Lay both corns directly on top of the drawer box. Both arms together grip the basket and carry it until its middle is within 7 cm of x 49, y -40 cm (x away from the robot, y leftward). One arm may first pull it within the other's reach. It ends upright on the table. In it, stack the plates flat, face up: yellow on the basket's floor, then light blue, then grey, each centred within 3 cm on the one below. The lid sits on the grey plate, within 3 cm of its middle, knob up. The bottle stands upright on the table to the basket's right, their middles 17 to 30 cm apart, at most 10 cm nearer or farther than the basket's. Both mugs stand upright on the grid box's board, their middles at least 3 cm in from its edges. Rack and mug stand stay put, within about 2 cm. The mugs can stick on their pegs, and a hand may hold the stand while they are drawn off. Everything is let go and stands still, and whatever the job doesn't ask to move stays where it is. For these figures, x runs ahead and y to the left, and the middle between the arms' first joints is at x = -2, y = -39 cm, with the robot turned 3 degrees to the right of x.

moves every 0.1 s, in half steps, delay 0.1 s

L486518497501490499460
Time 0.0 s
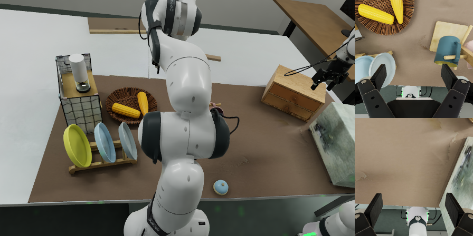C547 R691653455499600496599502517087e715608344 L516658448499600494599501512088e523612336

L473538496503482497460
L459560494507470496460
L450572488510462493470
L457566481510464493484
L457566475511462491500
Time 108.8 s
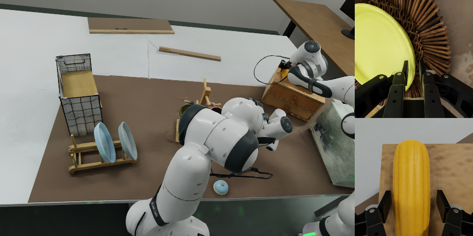C547 R705694547526581553589500455066e712640396 L621735427487593535531538413021e545618343

hold
R494482489 L501476493
R488464478 L503454486
R478440459499498499491 L494426472501496496524
R469424443499496499491 L482402455500492492524
R453428430497488497491 L458400443500486489524
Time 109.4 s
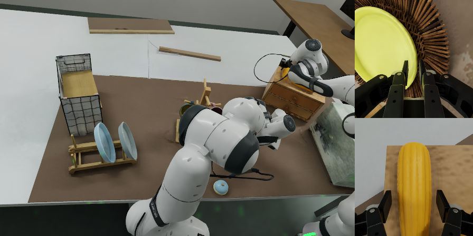C547 R703690546526580553590501456061e712638394 L622730427487592536533538414027e545616340

R443444423496480499500 L434408436500480486513
R441460420494474497500 L414422434501478484500
R458480434494478497500 L424448446501484487500
R455484437496474499500 L423454450501482484500
R449484437496470501500 L423458450502480480500
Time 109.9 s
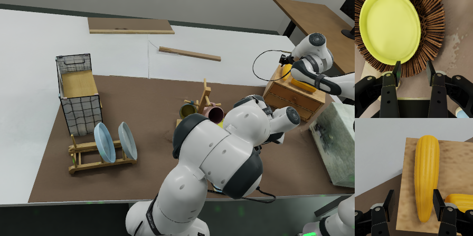C547 R692679537522580555593499464057e711629386 L615715419489593535546535419045e540609322

R435480435497464503500 L417454451502478477500
R451484444499472504500 L430462463504484482500
R451480441499470504500 L422460469507482481500
R447478440499468504500 L417462470507480479500
R437474436499464504500 L409462471507476476500
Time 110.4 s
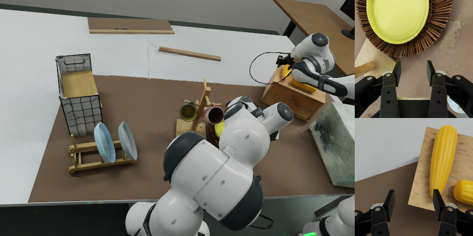C547 R681675529514581557598498480057e711623379 L604708412493594533560530426045e535607305

R455480448500472503500 L427472477507484481500
R452480446500470503500 L425474480508482480500
R449480443500468503500 L422476483507480479500
R439478439500464503500 L411478486507478476500
R457482450500472503500 L428484489505484480500
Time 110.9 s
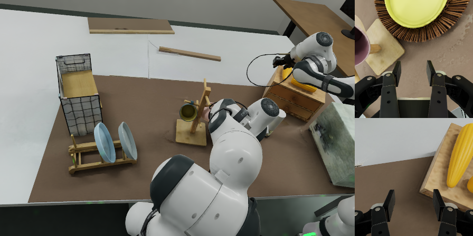C547 R670671520504582557600497498057e711619372 L590702410497594534573525437045e530608292

R455480448501472501500 L425484491507484479500
R452480449501470501500 L423486493507482479500
R442478444500466503500 L412486496508478477500
R457482453501474504500 L429488498508484480500
R455482451501472504500 L427486504508482480500
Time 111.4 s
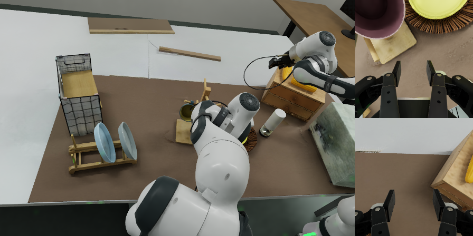C547 R657666511493583555599497517057e710616366 L574699411503593536584517449045e525610282

R452482449503470503500 L421484510510480479500
R442480444503466503500 L410480516508476477500
R458484457503474503500 L425486514508480480500
R457484456503474503500 L427482521508480480500
R454484453501472504500 L427480527508478480500
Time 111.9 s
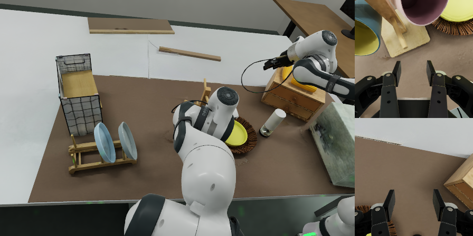C547 R647664503485583553595497532057e710614362 L562696413507593537591510460045e522612278

R444484446501468504500 L417478534510474479500
R460486458501474504500 L434482528508480483500
R460488455503474503500 L436480535510480481500
R455488451501472501500 L436474544510480481500
R445488444501468501500 L427468555510476479500
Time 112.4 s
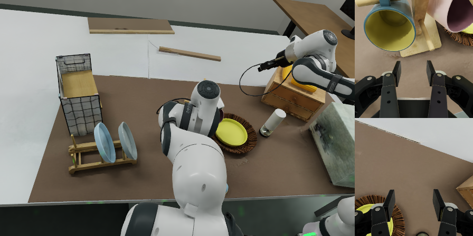C547 R635662495476584549588498548057e709613359 L550693418510591540596501473045e522612277

R460490455501476501500 L440474548508480483500
R457490453500476503500 L446476550507482484500
R452492449499472501500 L450480555507482484500
R442492442499468501500 L446478562505480483500
R458492454499476501500 L457484550505484486500
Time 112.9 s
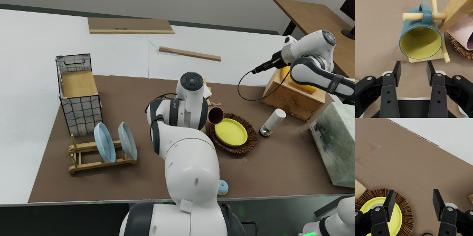C547 R624660487468584544578498562057e708612356 L540688424514589544599492485045e521611279

R454492453499474501500 L471490539506490491500
R451492450499472501500 L486496526506494494500
R440490445500468503500 L492496517506496497500
R455490460500476503500 L492496514506498497500
R453488457500474503500 L492496514506498497500
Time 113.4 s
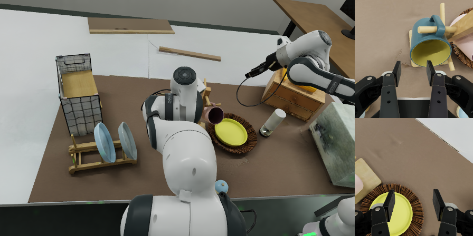C547 R612660477461584537567497575057e706612355 L536686428515588544599489490045e521610282

R448486456500472503500 L492498511
R435486449499468504500 L493500507
R450484463499476504500 L497502503
R444484463499474504500
R440486461499470504500
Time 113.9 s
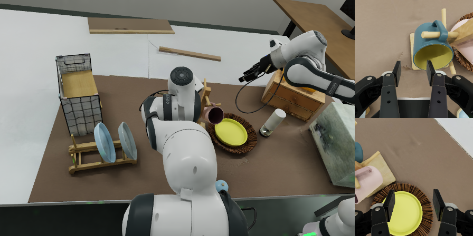C547 R602660468457585531554497584057e705612354 L535686430516587546599488490045e522610283

R427488457496466504500
R441488471497474506500
R439488471496472507500
R434488470496470507500
R423488462496466507500
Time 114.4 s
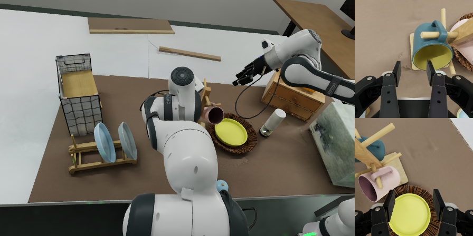C547 R592659459454586523540496592057e703613356 L535686430515587546599488490045e522610283

R437488473496474507500
R434486470496472507500
R436484471496470507500
R433482471497470506500
R437484476497474506500
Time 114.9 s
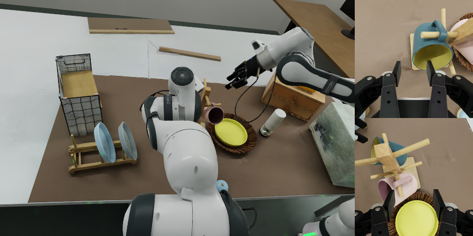C547 R580658450450586514523498597057e701615360 L535686430515587546599488490045e522610283

R446486481497476506500
R455488489499480504500
R465488496500482503500
R469488501500486503500
R473490502500488503500
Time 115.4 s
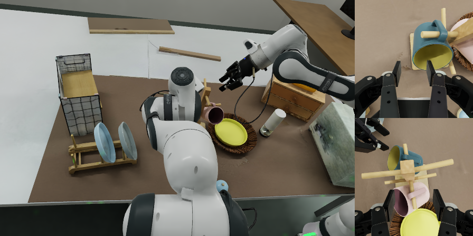C547 R572657444449586506511500599057e698617364 L535686430515587546599488490045e522610283

R475490503500490503500
R477492503500490503500
R477492503501490504500
R479492505501490504500
R485494507501492504500
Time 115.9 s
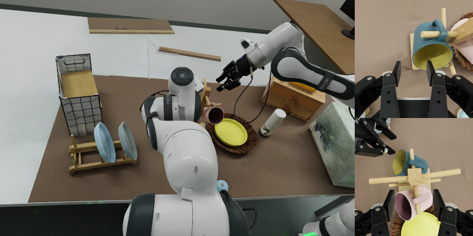C547 R568656442448586503506500600057e696619366 L535686430515587546599488490045e522610283

R489494512500494503500
R493494513
R495494514
R495496514
R495496511
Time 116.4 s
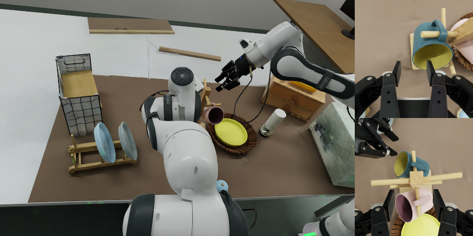C547 R567656441448585502504501600057e695620367 L535686430515587546599488490045e522610283

R495498511
R497498509
R499500504
hold
hold
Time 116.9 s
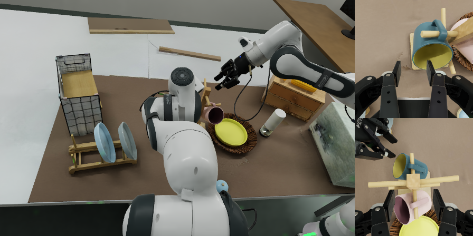C547 R567655443447585501503501600057e695621369 L535686429515587546599488490045e522610283

hold
hold
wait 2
R494514500 L503514508
R484528499 L506528517497502497500
R476540499 L509538522
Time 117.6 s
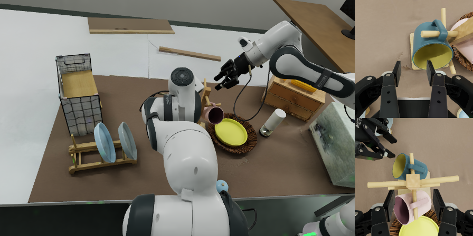C547 R566656443447585501503500600057e694621369 L535687430515587547599488490045e522610284

R472546501 L512542528496504496500
R472544503 L513540529496504496500
R473536508501504504500 L513534529496504496500
R476528508501506504500 L513526527497504497500
R480524506501506504500 L515518525
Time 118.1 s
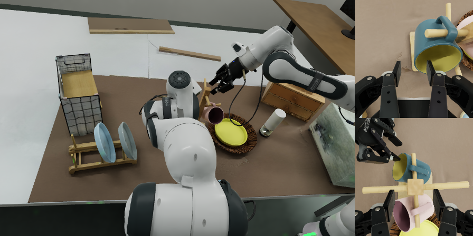C547 R563662442448586500501501600057e692623370 L535693432517588545599487490045e522609288

R482522505503506503500 L515514525
R482522505503506503500 L516514524
R482522505503506503500 L515514525
R485518505501506504500 L515512522
R487514504501506504500 L512508520
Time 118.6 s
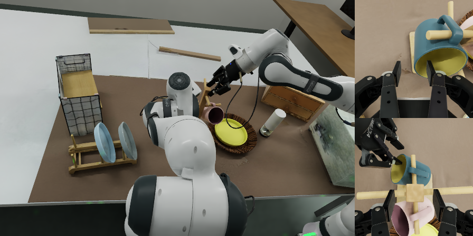C547 R561666442448586500501500600057e691624371 L536696433517588544599487489045e522608291

R492510506501506504500 L512504517
R492508506501506504500 L512500517
R493506504501506504500 L512498517
R493506504500506503500 L510498515
R496506501500506503500 L509500514
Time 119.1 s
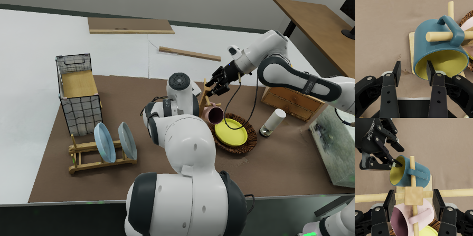C547 R560666443447585501502500600057e691624372 L537697434517588544598486489045e522608293

R497504500 L506502511
L503502506
hold
R504498499
R504496499
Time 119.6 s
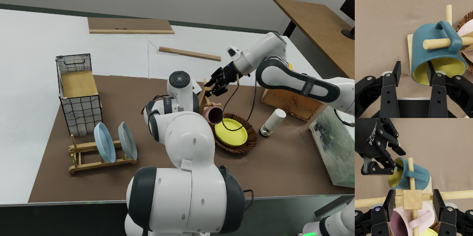C547 R559667443447584502504500600057e691624372 L538697436518588544598486488045e522607295

R504496499 L500498497
R504496499 L500498497
R504498499 L500498497
R504498499 L500498497
L500498497
L500498497
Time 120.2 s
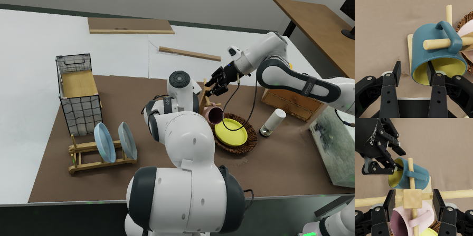C547 R559667443446584502504500600057e691624371 L538697436518588544598486488045e522607295

L500498497
L500498497
L500498497
L500500497
L500500497
L500502497
L499502496
L499502496
R500500500500500500460 L499502496499500499460
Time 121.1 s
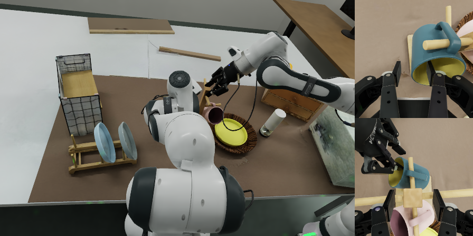C547 R560667443447585502504500600057e691623371 L538697436518588544598486488045e522607295

R500500500500500500460 L499502496499500499460
R500500500500500500460 L499502496500500500460
R500500500500500500461 L499502496500502500470
R500500500500500500475 L500500497500502500484
R500500500500500500474 L499500499500500500490
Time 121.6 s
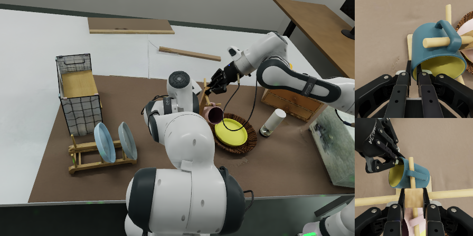C547 R560667443447585502504500600025e691623371 L538697436518588544598485488011e522607294

R500500500499500499474 L500500500500500500490
L501502499500500500490
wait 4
R503510500
R508520500499498496490
R511530500498498493490
R514540500497498492490
R514540500497498492490
R517548500496498490490
R520554500496498487490
R523560500496498487490
R524566498494498486490
R525572500494498486490
R527576498494498483490
R530580498494498483490
R530580498494498483490
R528580499494498483490
R528580499494498483490
R528580499494498483490
R528580499494498483490
R528580499494498483490
R528580499494498483490
R528580499494498483490
R528580499494498483490 L500498494498494493490
R528580499494498483490 L501496490497488486490
R528580499494498483490 L494494489497486483490
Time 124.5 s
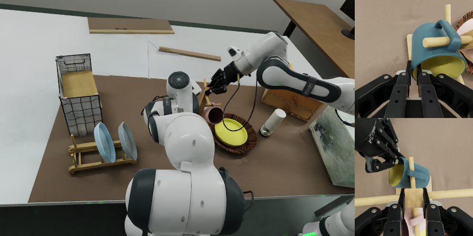C547 R560667443447585502504500600025e691623371 L538697435519588544598484489011e522607294

R528580499494498483490 L486492489497486483490
R528580499494498483490 L479490490497488486490
R528580499494498483490 L473488491497490489490
R528580499494496483490 L469488492497492492490
R528580499494496483490 L459486494498492493490
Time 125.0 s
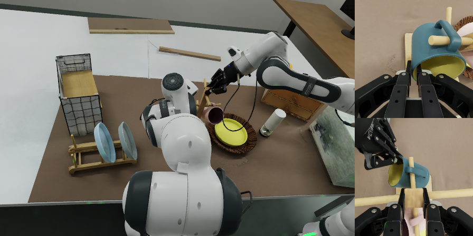C547 R560667443447585502504500600025e691623371 L538697434524586544597476494011e520608293

R528580499494496483490 L453484494497492494490
R528580499494496483490 L445482494497492494490
R528580499494498483490 L436480494497492494490
R530580501494498483490 L431478497500492494490
R531580502494498483490 L500500500500500500490
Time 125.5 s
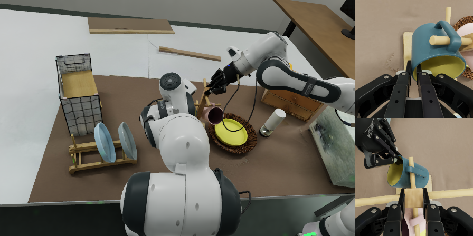C547 R559667442447585502503500600025e691623371 L537697433526586544596473496011e520608293

R533580504494498483490 L500500500
R534580505494498483490
R533580504494498483490
R533580504494498483490
R533580504494498483490
R531580502494496483490
R531580502494496483490
R531580502494496483490
